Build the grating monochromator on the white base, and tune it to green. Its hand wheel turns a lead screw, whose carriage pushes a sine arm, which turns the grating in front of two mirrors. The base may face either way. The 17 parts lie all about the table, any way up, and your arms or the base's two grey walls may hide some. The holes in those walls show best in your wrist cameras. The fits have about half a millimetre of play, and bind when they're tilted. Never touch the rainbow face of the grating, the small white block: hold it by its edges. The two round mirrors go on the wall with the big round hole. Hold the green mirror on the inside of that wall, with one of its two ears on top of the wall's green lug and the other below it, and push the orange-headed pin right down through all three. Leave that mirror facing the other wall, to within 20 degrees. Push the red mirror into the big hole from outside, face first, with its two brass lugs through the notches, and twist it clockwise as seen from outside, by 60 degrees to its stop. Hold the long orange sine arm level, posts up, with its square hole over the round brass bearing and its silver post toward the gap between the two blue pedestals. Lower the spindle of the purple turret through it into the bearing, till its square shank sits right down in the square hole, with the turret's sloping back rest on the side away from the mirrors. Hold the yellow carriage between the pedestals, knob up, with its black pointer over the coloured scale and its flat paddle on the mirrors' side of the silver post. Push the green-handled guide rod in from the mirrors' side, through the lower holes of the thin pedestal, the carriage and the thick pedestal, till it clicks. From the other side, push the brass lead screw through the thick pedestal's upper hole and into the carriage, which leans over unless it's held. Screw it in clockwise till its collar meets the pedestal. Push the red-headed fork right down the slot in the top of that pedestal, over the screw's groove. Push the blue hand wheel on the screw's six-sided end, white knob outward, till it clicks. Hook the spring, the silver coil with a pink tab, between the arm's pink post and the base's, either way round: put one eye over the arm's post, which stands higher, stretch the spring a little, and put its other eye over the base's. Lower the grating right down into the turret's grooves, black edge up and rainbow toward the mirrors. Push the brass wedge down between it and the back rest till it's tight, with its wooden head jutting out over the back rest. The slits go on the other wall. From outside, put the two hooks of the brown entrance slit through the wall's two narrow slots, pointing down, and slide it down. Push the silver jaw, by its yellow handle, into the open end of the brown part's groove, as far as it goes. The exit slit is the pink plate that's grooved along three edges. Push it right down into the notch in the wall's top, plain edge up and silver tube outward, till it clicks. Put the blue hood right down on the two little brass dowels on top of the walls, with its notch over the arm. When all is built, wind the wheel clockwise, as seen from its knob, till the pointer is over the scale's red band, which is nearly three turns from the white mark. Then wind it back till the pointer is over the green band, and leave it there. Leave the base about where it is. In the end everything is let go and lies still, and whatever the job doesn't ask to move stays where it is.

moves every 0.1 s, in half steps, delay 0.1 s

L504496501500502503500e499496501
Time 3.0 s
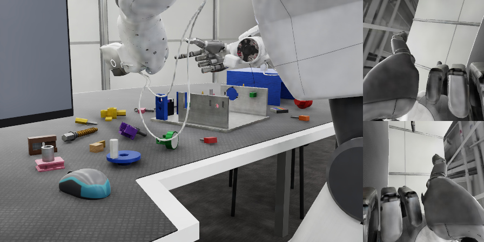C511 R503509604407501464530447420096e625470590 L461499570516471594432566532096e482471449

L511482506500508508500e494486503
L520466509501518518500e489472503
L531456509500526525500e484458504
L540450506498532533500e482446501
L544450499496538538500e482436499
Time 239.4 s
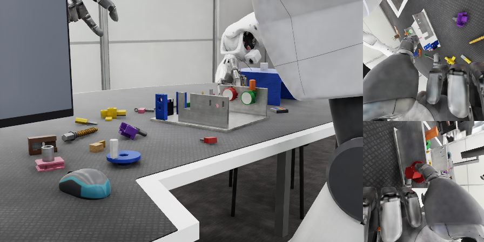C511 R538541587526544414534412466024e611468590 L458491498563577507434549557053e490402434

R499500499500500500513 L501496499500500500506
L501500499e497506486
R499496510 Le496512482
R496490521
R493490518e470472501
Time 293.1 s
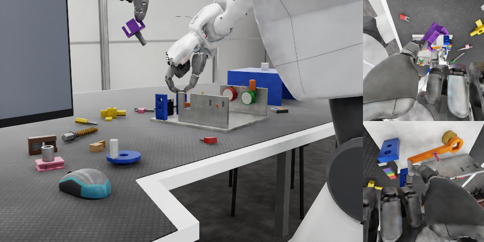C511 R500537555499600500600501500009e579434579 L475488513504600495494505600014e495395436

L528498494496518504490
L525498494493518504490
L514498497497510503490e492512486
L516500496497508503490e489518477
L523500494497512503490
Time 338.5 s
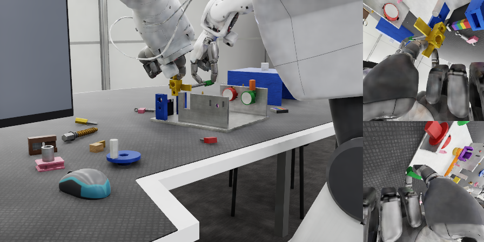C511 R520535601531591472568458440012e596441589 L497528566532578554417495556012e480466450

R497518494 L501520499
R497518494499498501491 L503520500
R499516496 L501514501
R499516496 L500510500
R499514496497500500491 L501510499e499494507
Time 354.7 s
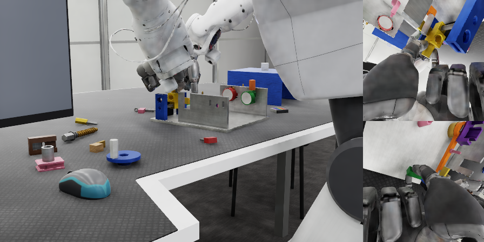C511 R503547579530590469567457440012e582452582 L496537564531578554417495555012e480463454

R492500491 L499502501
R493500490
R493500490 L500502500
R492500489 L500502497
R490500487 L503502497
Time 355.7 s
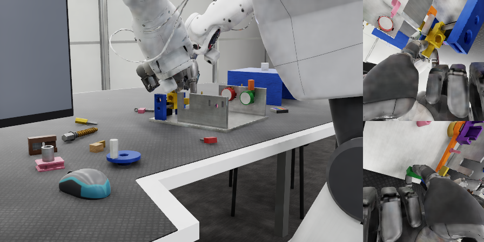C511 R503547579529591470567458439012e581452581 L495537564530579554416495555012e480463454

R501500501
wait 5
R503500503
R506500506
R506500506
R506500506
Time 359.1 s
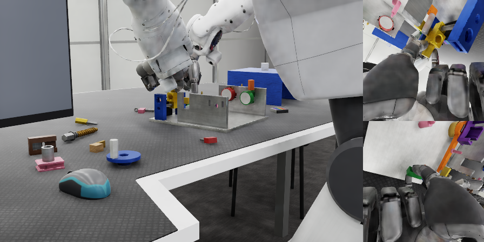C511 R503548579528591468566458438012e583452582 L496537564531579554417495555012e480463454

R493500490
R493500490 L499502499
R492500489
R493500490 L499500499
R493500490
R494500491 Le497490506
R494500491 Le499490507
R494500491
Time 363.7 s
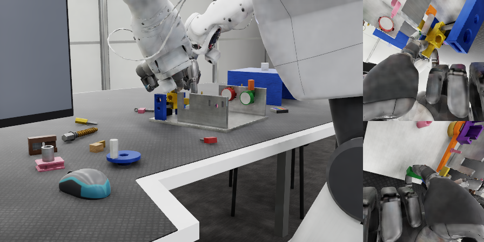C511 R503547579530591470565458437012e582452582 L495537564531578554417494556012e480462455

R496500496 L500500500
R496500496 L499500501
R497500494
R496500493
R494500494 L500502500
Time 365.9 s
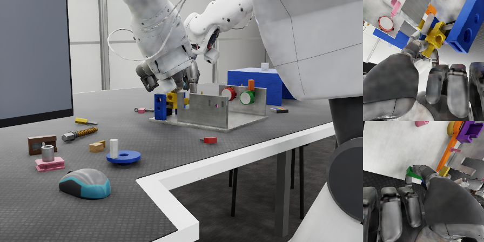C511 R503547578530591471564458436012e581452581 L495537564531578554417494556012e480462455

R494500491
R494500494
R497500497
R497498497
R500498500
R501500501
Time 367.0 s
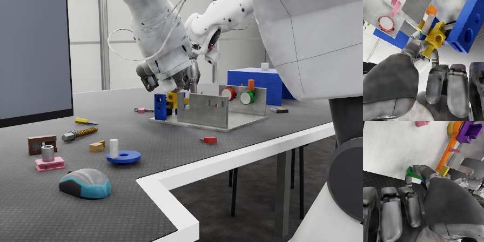C511 R503547578529591469565458437012e582452582 L495537564531578554417494556012e480462455

R504500504
R503500503
R503500503
R503500503
R503500503
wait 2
R500500500
R496502499500496500491
R494502497 L501500499
R496500496
R497500497
R497500497
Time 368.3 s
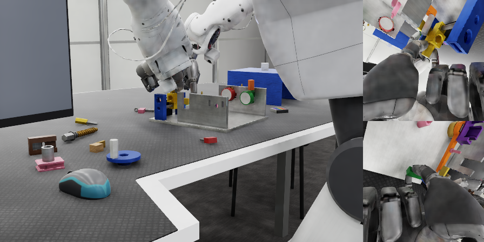C511 R503547579530591470566458438012e581452581 L495537564531578554417494556012e480462455

R497500497
R497500497
R497502497
R497502497
R497500497
R497500497
R497500497
R497500497
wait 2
R497500497
R496500496 L501500499
R494502494 L501498499
R494502494
R494500494 L501498501
R496500496
R496500496 L500500503
R494500494
R494500494 L500502500
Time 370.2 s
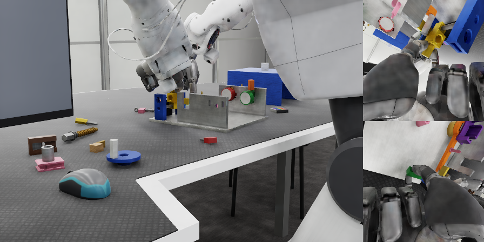C511 R503547578530590470566457438011e581452581 L496537564531578554417494556012e480462455

R494500494
R493500493
R493500493 L501502499
R493500493 L501500499
R493500493 L500500500
R493500493
R493500493
R493500493
R493500493
R493500493
R493500493
R493500493
R493500493
R493500493
R493500493
R493500493
R493500493
R493500493
R496500496
R497500497
R497500497
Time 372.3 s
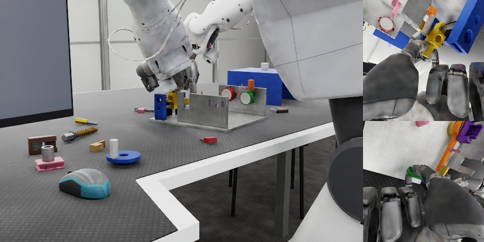C511 R502547578531590471566457438011e581452581 L496537564531578554417494556012e480462455

R500500500
R500500503
R500500503
R503500503
R504500504
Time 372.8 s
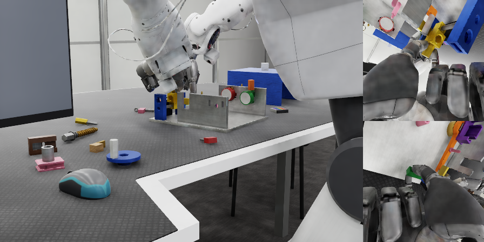C511 R503547578530591470566458438011e581452581 L496537564531578554417494556012e480462455

R504500507
R503500506
hold
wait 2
R499502499 L497498500499500499491
R497502494499504501491 L496498501
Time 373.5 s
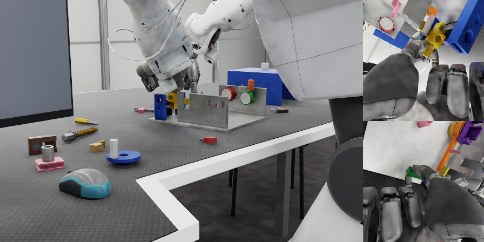C511 R503547579530591470566458438011e582452582 L496537564531578554417495556012e480462455

R497502494
R497502494
R497502497
R497500497
R497500497
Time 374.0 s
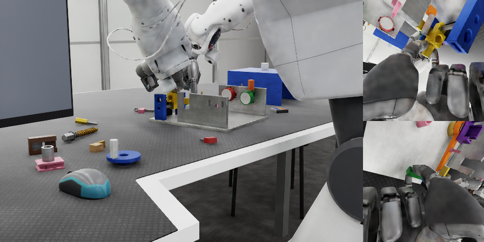C511 R503547579529590469565457437011e582452582 L495537564532579553417495556012e480462455

R497500497
R497500497
R497502497
R497502497
R497500497
R497500497
R497500497
R497500497
R497500497
R496500496
R494500494 L500500500
R494500494 L500498500
R494500494
R496500493
R496502493 L499498501
R493502493 L497498503
R493500493 L499500501
R493500493
R493500493 L499502501
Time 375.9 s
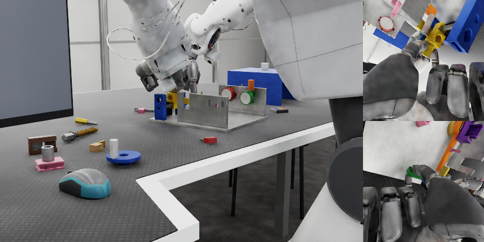C511 R503547579530590469565457437011e581452581 L495537564532579553417495556012e480462455

R493500490 L500502500
R493500490
R492500491 L499500499
R492500491
R492500491
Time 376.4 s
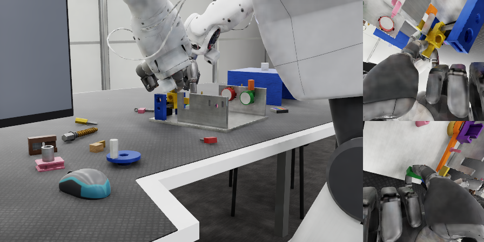C511 R503548578530590469565457437011e581452581 L495537564532578553417495556012e480462455

R494500491
R494500491
R493500493
R493500493
R493500490
R493500490
R493500493
R493500493
R494500491
R494500491
R493500493
R493500493
R494500494
R496500496
R499500499
R500500500
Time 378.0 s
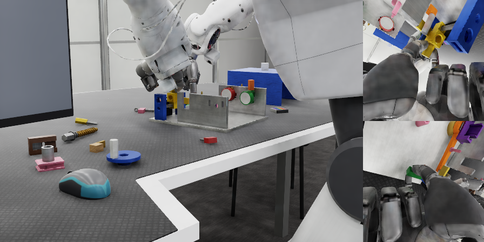C511 R503548578529590469565457437011e581452581 L495537564532578553417495556012e480462455

R501500501
R503500503
R504500504
R503500506
hold
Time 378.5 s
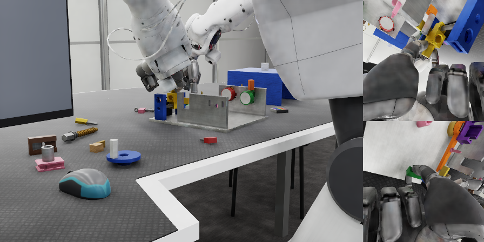C511 R503547579528591469566458438011e582452582 L495537564532578553417495556012e480462455

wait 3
R499500499
R496500496
R496500496
R496500496
R496500496
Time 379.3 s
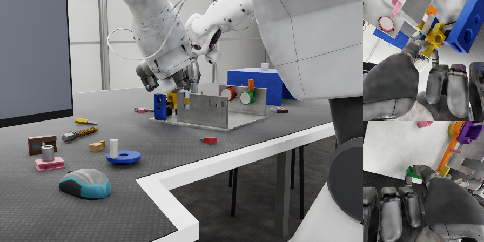C511 R503547579529590469565457437011e582452582 L495537564532579553417495556012e480462455

R497500497
R497500497
R497500497
R497500497
R497500497
R497500497
R496500496
R496500496
R497500497
R497500497
R497500497
R496500496
R494500494 L503500500
R496500493 L503498500
R494500491 L500498500
R493500493
R493500493 L500498503
R494500491 L500500503
R493500490
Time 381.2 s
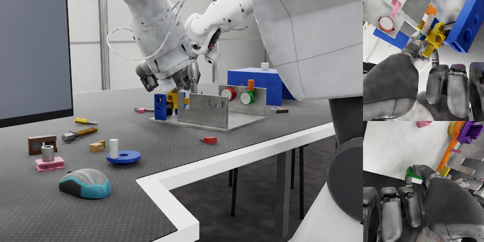C511 R503547579530590469565457437011e582452582 L495537564532579553417495556012e480462455

R492500491
R490498490 L500502500
R492498489
R490500487 L503502500
R489500489 L503500500
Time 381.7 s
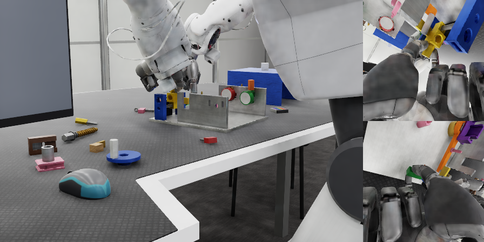C511 R503548579530590470565457437011e581452581 L495537564532578553417495556012e480462455

R492500489 L500500500
R492498489
R492498491
R493500490
R493500490
R492498491
R493498490
R493498490
R493498490
R493500490
R493500490
R493498490
R493498490
R493500490
R494500494
R496498496
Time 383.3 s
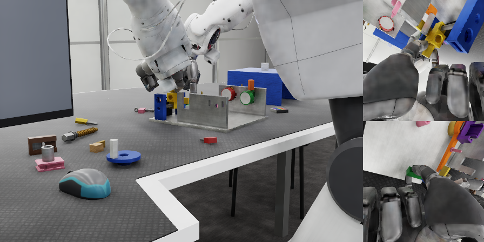C511 R503548579530591470565458437011e581452581 L495537564532578553417495556012e480462455

R497498494
R497498497
R499498499
hold
R500500500
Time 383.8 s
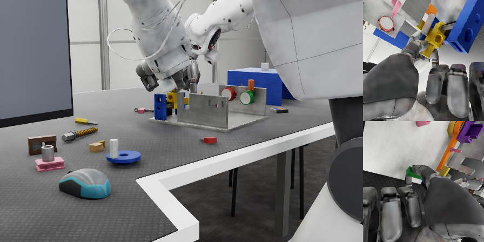C511 R503548579529591469565458437011e582452582 L495537564532578553417495556012e480462455

R503500503
hold
R503500503
R504500504
R503500503
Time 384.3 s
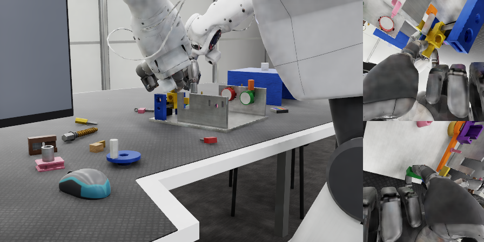C511 R503547579528591468566458437011e582452582 L495537564532578553417495556012e480462455

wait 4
R499500499
R496500496 L500500500500502500491
R497500494
R497500494
R496500496
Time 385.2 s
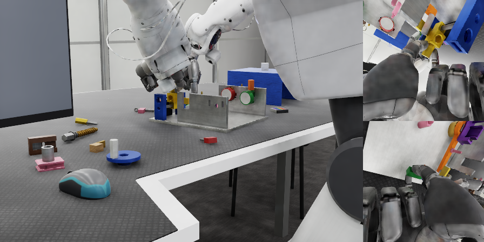C511 R503547579529591469565458437011e582452582 L495537564532578553418495557012e480462455

R497500497
R497500497
R496500496
R496500496
R497500497
R499500496
R496500496
R497500497
R499500496
R496500496
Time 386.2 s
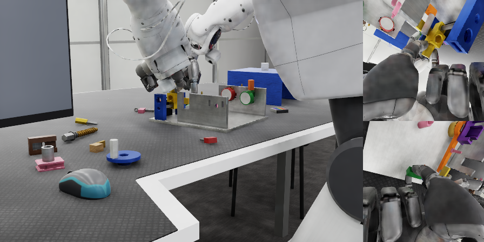C511 R503547579529591469565458437011e582452582 L495537564532578553418495557012e480462455

R496500496
R497500497
R496500496 L501498499
R496500493
R496500493
R494500494
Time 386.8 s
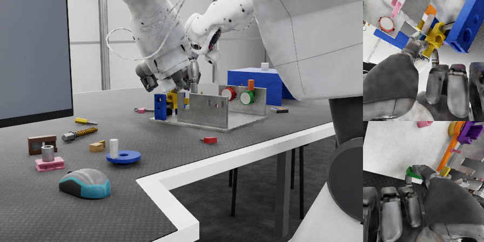C511 R503547579529591469565458437011e582452582 L495537564532579553418495557012e480462455

R494500494 L501498501
R494500491 L500498503
R494500491
R493500493 L500500503
R493500490 L500500500
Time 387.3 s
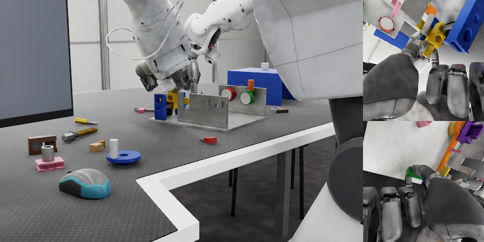C511 R503547579529591469565458437011e582452582 L495537564532579553418495557012e480462455

R492500489 L500502500
R492500489 L501502499
R490500487
R490500490 L501500499
R493500493 L500498500
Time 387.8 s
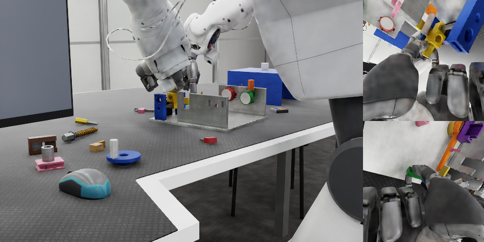C511 R503548578530591470565458437011e581452581 L495537564532578553418495557012e480462455

R494500491
R494500491
R493500493
R493500493
R494500491
R494500491
R493500493
R493500493
R494500491
R494500491
R493500493
R493500493
R494500491
R496500493
R497500497
R497500497
R499498499
R501498501
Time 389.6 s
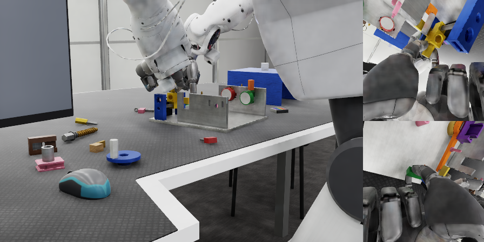C511 R503548578529591469565458437011e581452581 L495537564532578553418495557012e480462455

R501500501
R503500503
R504500504
R506500506
R504500504
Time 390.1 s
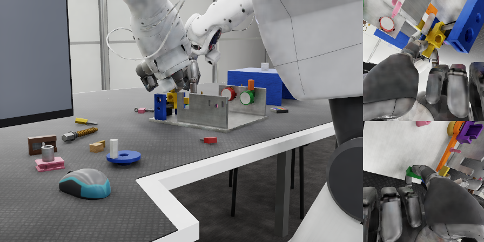C511 R503547579528591469566458438011e582452582 L495537564532579553418495557012e480462455

hold
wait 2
R499498499503502497492 L500502500500502500491
R496498496504504496492
R494498494504502496492 L500502500500502500491
R496498496
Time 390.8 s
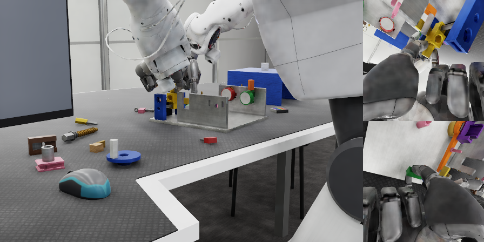C511 R503547579530590470564457436011e581452581 L495537564532579553418495557012e480462455

R496498496
R496500496
R497500497
R497500497
R497500497
R497500497
R497500497
R497500497
R497500497
R497500497
R497500497
R497500497
R496500496 L501502499
R494500494 L503502497
R494500494 L501500499
R494500494
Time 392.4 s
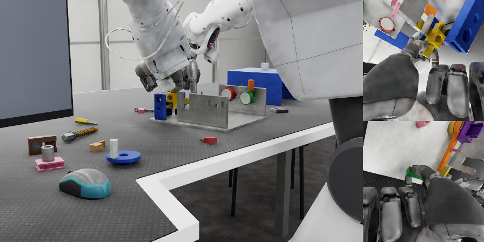C511 R503547579531590471563457435011e581451581 L495537564532579553418495558012e480462455

R494500494 L501500501
R494500494
R494500494 L501502501
R494500494 L500502503
R494500494 L500502500
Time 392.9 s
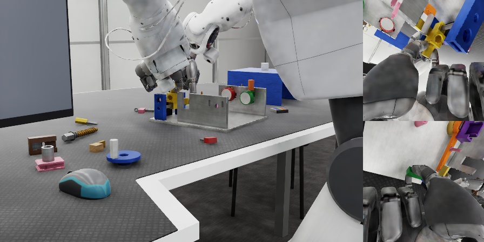C511 R503547578531590471563457435011e580452581 L495537564533579553418495558012e480462455

R494500494 L501504499
R493500493
R492500491
R493498493 L501502499
R493498493
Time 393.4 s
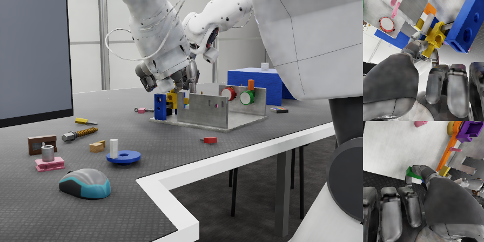C511 R503547578532590471563457435011e580452581 L495537564533578553418495558012e480462455

R493500493
R493500493
R493498493
R493498493
R493500493
R493500493
R493498493
R493498493
R493500493
R493500493
R493498493
R493498493
R493500493
R494500494
R497498497
R497498497
R499500499
R501500501
R501498501
